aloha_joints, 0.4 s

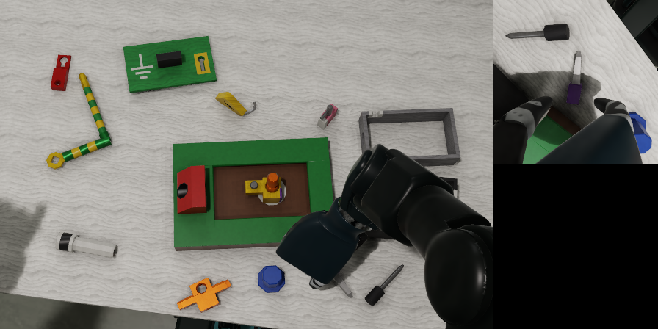R joints -107 -18 145 20 -69 -26 -63, 392 -96 48, 1 -12 -99, -76 64 -9, 47, tips -5 58 202, 1 119 199, -12 80 139, -35 88 135, -57 99 133. L joints -67 109 -78 -34 1 0 3, 345 359 225, 16 -29 -94, 96 -16 21, 49, tips -17 71 179, -7 172 173, 5 111 123, 28 117 119, 51 127 115. Camera 196 -3 1006, 33 5 -94, 14 -99 0
[-1.170, 1.905, -1.363, -0.593, 0.022, 0.003, 0.045, 0.51, -0.017, 0.071, 0.179, -0.007, 0.172, 0.173, 0.005, 0.111, 0.123, 0.028, 0.117, 0.119, 0.051, 0.127, 0.115, -1.860, -0.316, 2.531, 0.357, -1.211, -0.453, -1.097, 0.50, -0.005, 0.058, 0.202, 0.001, 0.119, 0.199, -0.012, 0.080, 0.139, -0.035, 0.088, 0.135, -0.057, 0.099, 0.133]

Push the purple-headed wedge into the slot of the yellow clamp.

[-1.170, 1.905, -1.363, -0.593, 0.022, 0.003, 0.045, 0.55, -0.017, 0.071, 0.179, -0.007, 0.172, 0.173, 0.005, 0.111, 0.123, 0.028, 0.117, 0.119, 0.051, 0.127, 0.115, -1.826, -0.304, 2.530, 0.396, -1.234, -0.450, -1.110, 0.36, -0.006, 0.062, 0.201, 0.001, 0.117, 0.198, -0.012, 0.080, 0.138, -0.035, 0.088, 0.135, -0.057, 0.099, 0.133]
